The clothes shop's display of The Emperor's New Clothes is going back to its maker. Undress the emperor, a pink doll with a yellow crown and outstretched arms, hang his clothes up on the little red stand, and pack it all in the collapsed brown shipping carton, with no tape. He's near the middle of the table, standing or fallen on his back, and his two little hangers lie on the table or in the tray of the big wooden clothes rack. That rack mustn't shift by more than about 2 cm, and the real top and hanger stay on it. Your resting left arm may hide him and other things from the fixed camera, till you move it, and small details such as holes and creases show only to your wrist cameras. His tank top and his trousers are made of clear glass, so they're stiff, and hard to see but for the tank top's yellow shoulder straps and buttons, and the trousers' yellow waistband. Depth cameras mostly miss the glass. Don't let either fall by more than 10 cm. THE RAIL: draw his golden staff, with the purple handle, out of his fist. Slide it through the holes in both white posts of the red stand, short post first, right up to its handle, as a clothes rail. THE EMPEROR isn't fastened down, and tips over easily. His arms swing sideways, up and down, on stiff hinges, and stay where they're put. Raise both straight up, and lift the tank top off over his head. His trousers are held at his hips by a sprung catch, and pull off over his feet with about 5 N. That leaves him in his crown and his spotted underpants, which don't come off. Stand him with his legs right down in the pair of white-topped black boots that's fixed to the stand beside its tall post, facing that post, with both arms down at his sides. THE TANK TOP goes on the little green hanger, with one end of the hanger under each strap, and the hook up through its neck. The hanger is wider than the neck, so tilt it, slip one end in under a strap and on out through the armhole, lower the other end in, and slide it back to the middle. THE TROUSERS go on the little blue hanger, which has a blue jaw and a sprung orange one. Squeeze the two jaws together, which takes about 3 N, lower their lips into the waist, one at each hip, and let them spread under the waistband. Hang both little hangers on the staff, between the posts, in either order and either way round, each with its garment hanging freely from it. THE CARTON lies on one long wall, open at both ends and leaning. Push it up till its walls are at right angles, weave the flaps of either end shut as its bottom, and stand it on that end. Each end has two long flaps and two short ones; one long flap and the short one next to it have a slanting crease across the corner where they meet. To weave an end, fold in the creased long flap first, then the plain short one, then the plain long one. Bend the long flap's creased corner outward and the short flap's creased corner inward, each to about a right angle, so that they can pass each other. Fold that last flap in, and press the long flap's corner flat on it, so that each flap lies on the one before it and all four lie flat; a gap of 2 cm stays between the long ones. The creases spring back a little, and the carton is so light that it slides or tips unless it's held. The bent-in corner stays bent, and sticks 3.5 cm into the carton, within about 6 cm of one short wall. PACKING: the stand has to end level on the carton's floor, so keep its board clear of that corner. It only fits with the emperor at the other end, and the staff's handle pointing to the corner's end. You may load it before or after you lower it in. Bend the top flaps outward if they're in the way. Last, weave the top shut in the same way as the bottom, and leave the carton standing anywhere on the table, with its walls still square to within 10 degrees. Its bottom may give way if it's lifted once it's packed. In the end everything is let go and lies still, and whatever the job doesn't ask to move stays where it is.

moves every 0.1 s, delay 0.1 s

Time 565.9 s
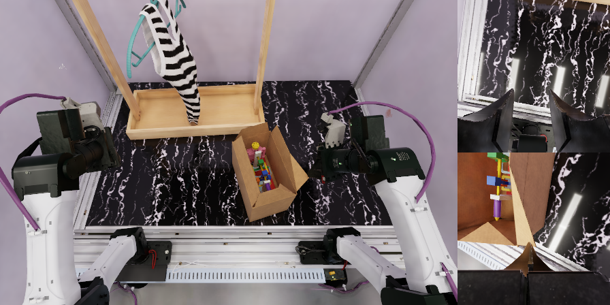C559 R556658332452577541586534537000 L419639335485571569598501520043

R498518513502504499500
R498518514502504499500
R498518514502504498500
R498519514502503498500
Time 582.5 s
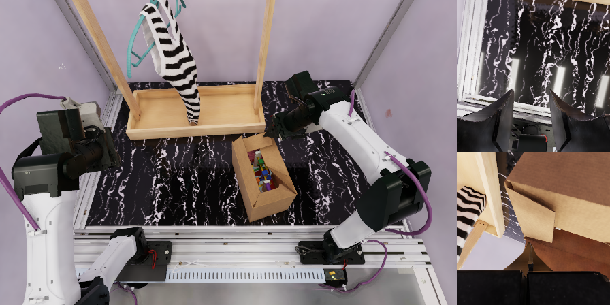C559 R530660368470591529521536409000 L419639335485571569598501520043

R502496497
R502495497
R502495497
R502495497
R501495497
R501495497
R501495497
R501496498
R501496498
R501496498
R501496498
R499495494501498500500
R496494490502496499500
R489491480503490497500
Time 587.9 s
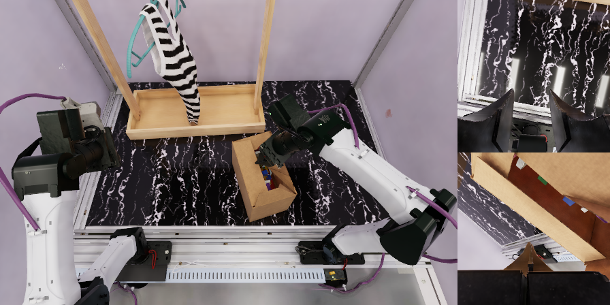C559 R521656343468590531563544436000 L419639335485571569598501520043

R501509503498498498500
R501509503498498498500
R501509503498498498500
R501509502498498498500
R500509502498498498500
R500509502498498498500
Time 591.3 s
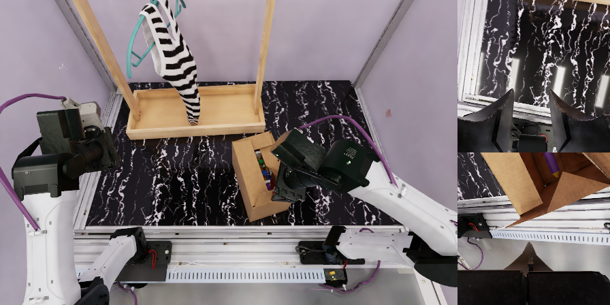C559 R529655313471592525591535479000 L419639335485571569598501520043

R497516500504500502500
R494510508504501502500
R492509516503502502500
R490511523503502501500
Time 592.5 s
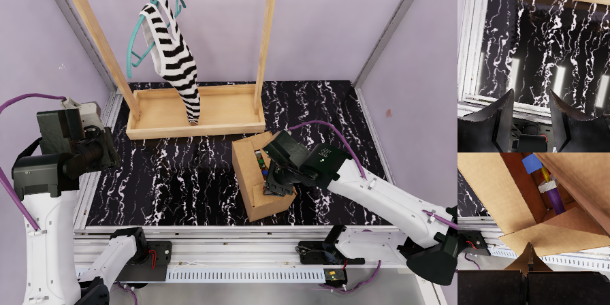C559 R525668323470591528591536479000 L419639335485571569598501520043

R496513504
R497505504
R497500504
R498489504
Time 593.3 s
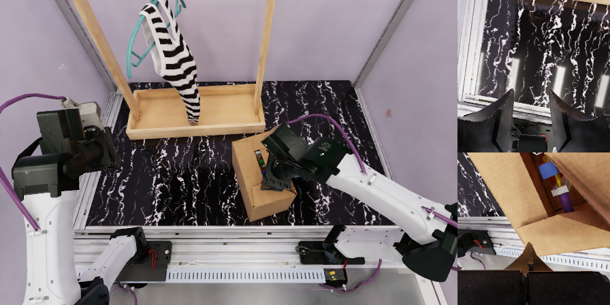C559 R523662325468590530590539481000 L419639335485571569598501520043

R504491498498499498500
R504498497498499498500
R503501498
hold
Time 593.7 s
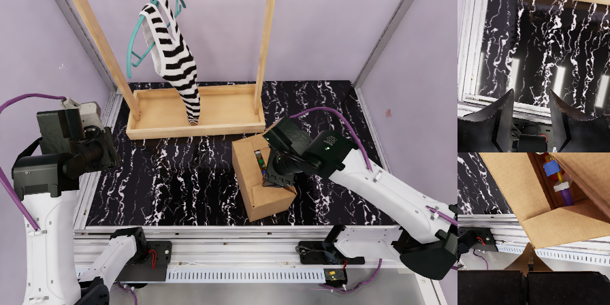C559 R524658325469590529591538480000 L419639335485571569598501520043

hold
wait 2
R505498504500502498500
R511497507501503497500
R523495514503507494500
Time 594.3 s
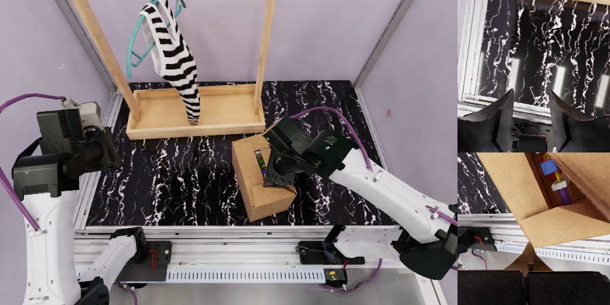C559 R524658326470591528591537480000 L419639335485571569598501520043

R534494519505509491500
R534494518505509490500
R538492520506509489500
R540492520506510488500
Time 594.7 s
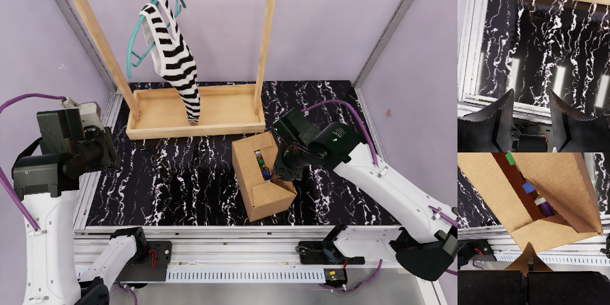C559 R532657331477592533591532473000 L419639335485571569598501520043

R540493520506510488500
R536501517505508489500
R530509514505506490500
R521518508503504492500
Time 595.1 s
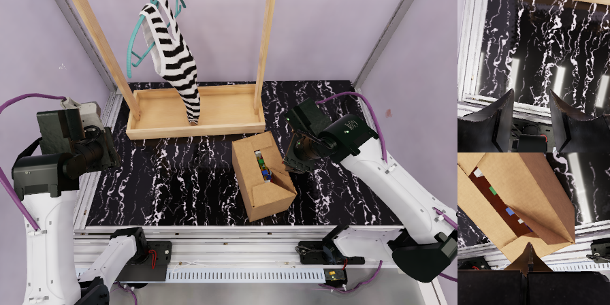C559 R541655336487592538590527466000 L419639335485571569598501520043

R514526504503502494500
R507523502503501496500
R504517504504501498500
R502507506505501499500
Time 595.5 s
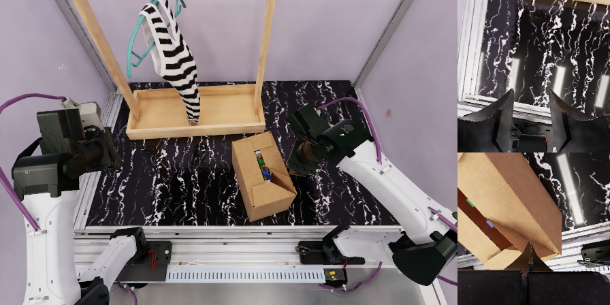C559 R546661337494593537591520463000 L419639335485571569598501520043

R501504506505501499500
R499503502504501499500
R496503498504501499500
R493504494503501499500
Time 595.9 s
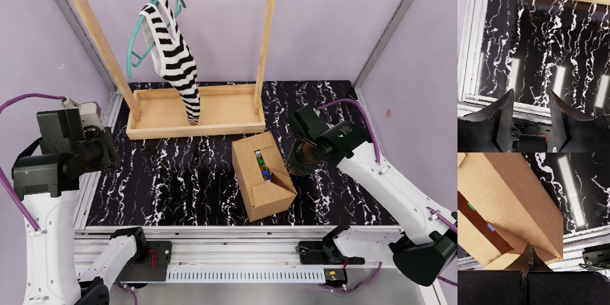C559 R545662338494592538591521464000 L419639335485571569598501520043

R490504491503502499500
R490505490503503499500
R492506490503504499500
R493508490502505499500
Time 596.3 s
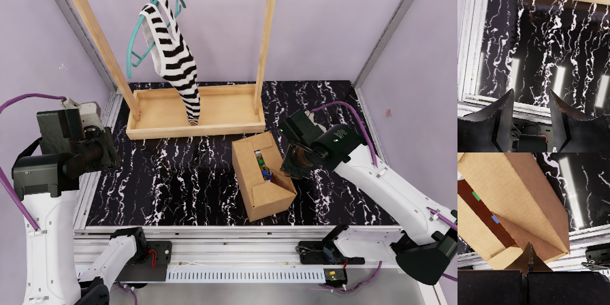C559 R541662335493592539592521467000 L419639335485571569598501520043

R494511490502505499500
R495513491502505499500
R495515492502505499500
R496515495502505500500
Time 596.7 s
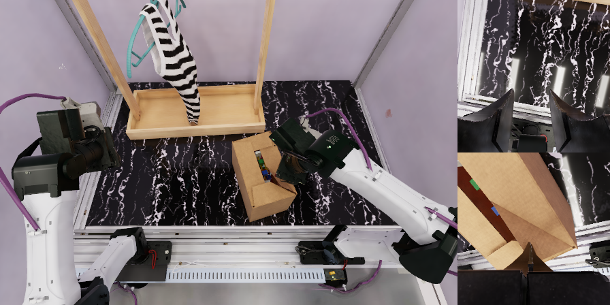C559 R538664332494592539592520466000 L419639335485571569598501520043

R497515497503504501500
R498516498503504501500
R498517498503503500500
R498515499503503500500
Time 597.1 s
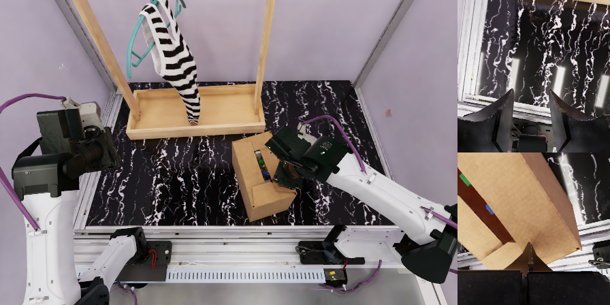C559 R537668330495592539591520465000 L419639335485571569598501520043

R498515499503503500500
R498513499502503500500
R498510499502503501500
R499504500
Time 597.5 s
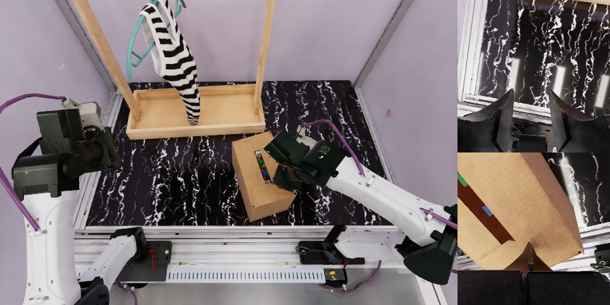C559 R537670330495591540591521465000 L419639335485571569598501520043

R499499500
R500488500
R500477500
R500471500
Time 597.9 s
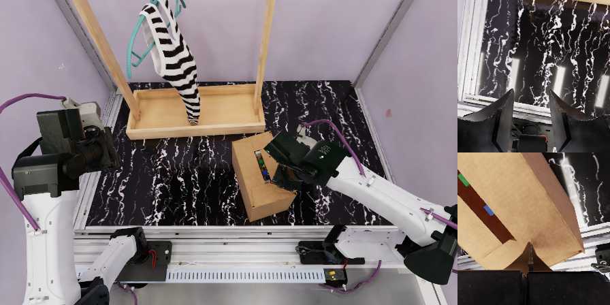C559 R537668330494591541591521465000 L419639335485571569598501520043

R502472499
R505483497499502497500
R506491496498502497500
R505498496498502497500
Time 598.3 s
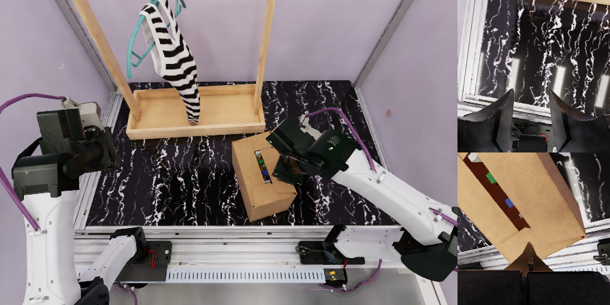C559 R536659331492590542591524465000 L419639335485571569598501520043

R504500497499502498500
R502501497
R502500498
R501500499
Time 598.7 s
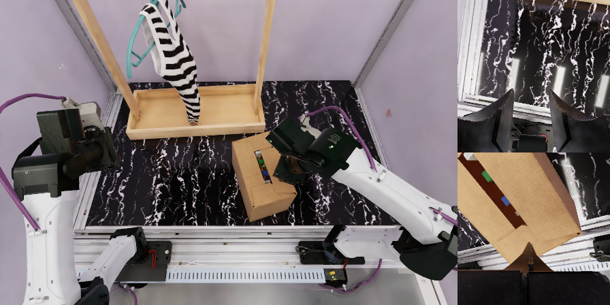C559 R537659330494591541591522465000 L419639335485571569598501520043

hold
R508498501502500498514
R514496502503499498507
R528491503506495496511
R540486504508491495500
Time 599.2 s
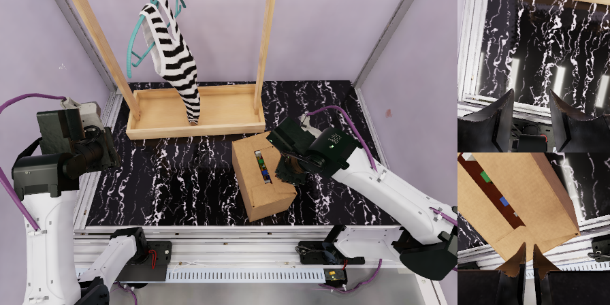C559 R538658331494591541591521466009 L419639335485571569598501520043

R541487502508490494505
R543490501508488492511
R543495500507486490511
R542498501506485490508
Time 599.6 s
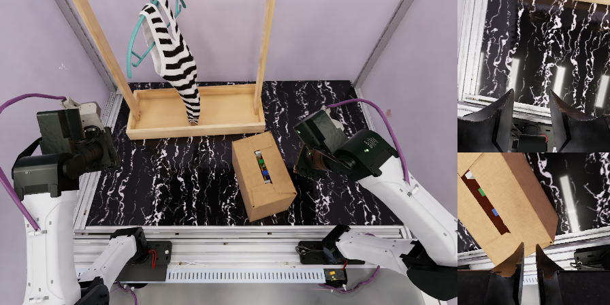C559 R549652333493586550594523473018 L419639335485571569598501520043

R542495501507484490511
R541493502507482491510
R537493504507482491507
R536492506508481492508
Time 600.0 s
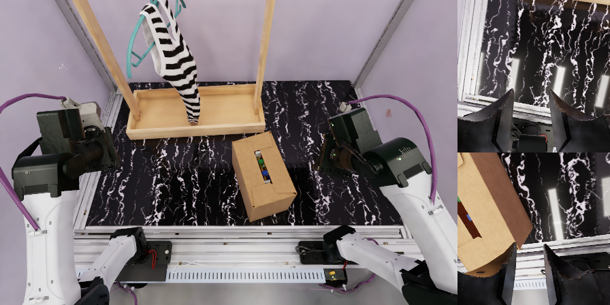C559 R564648334496583555597517483032 L419639335485571569598501520043

R534491508509479492508
R532490509510479493506
R529488510511479493500
R523487511511478494500
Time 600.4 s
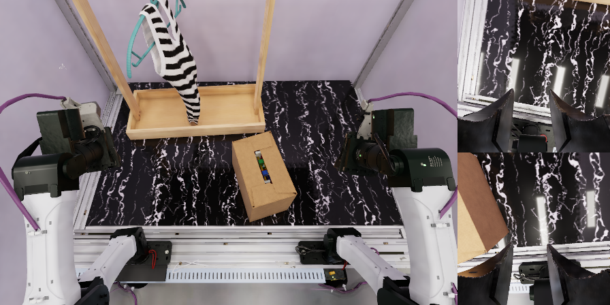C559 R579646334497581559599510492040 L419639335485571569598501520043

R519486512511480495500
R513485512511482496500
R509486511510484496500
R506489510508485497500
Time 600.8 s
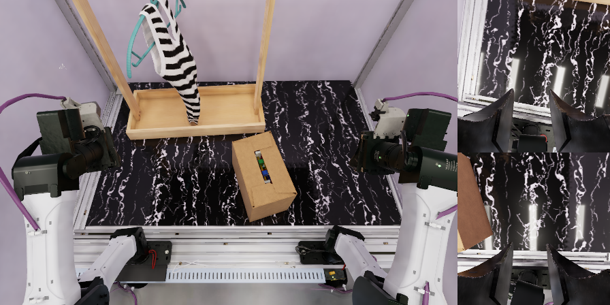C559 R587643335494577564600505503040 L419639335485571569598501520043

R506491509507488498500
R505492508506490499500
R503493506505491499500
R500494505505492499500
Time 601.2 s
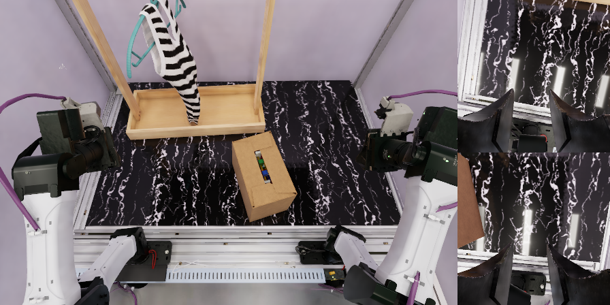C559 R591642337491575566599503511040 L419639335485571569598501520043

R501494504505493500500
R502493504505494500500
R501494504504495500500
R498495504503495500500
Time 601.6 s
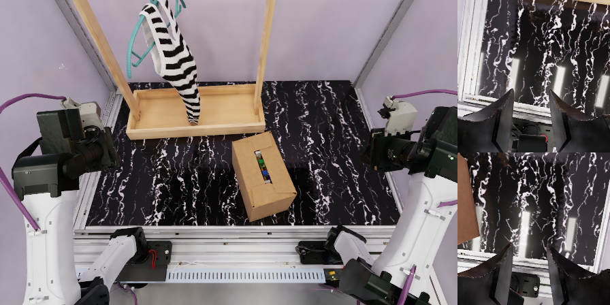C559 R593641337489573567599501515040 L419639335485571569598501520043

R495496503503496501500
R495496503502497501500
R496496503502498502500
R496497503502498502500
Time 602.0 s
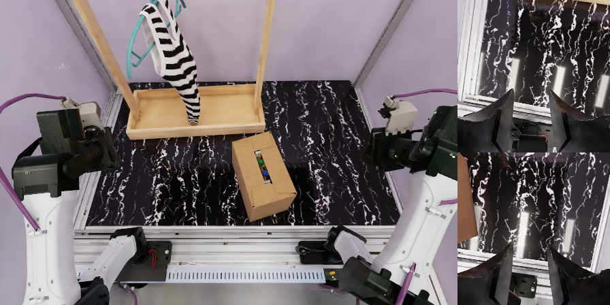C559 R593640337488573567599500517040 L419639335485571569598501520043

R496498503502498502500
R496498502502498502500
R496498502502498501500
R496498502502498501500
R496498502502498501500
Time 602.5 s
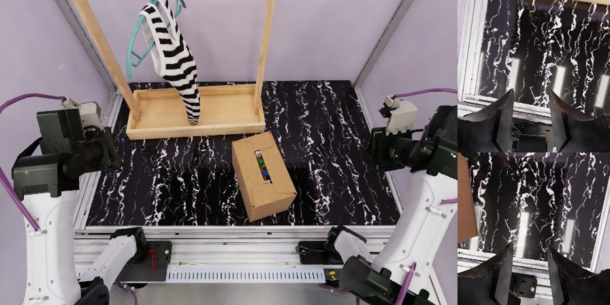C559 R593640338488573567599500517040 L419639335485571569598501520043

R496498502502498502500
R496498502502498502500
R496498502502498502500
R496498503502499502500
R495498503502499501500
R496498503
R496498503
R497498503
R497498503
R496498503
R496498503
R497498503
R497498503
R497498503
R497498503
R497498503
R497498503
R497498503
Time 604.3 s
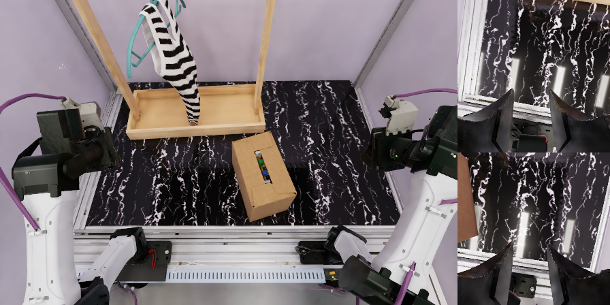C559 R593640337488573567598500518040 L419639335485571569598501520043

R497498502
R498498502
R499499502
R499499502
